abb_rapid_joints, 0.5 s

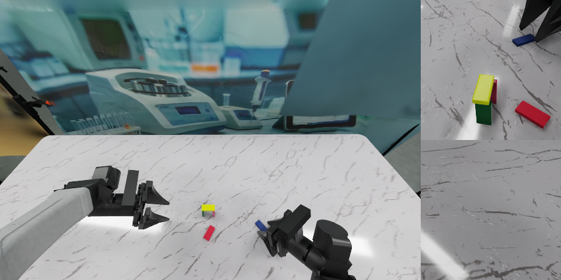R joints -9 95 28 31 -41 -24, 356 -181 23, 71 55 -44, 60 -80 -2, 47. L joints 7 114 78 -49 67 85, 388 132 84, 15 -91 -39, -99 -16 -1, 46. Camera 182 -12 619, 69 1 -72, 1 -100 -1
T_ROB_R: MoveAbsJ [-9.0,94.8,27.9,31.4,-40.7,-24.1], vmax, fine, tool0;
T_ROB_R: g_MoveTo 46.6;
T_ROB_L: MoveAbsJ [7.2,114.1,78.1,-48.7,67.1,85.1], vmax, fine, tool0;
T_ROB_L: g_MoveTo 46.3;

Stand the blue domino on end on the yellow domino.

T_ROB_R: MoveAbsJ [-8.6,100.3,27.4,39.4,-40.4,-24.1], vmax, fine, tool0;
T_ROB_R: g_MoveTo 45.9;
T_ROB_L: MoveAbsJ [7.1,114.1,77.8,-48.1,67.1,84.4], vmax, fine, tool0;
T_ROB_L: g_MoveTo 46.2;
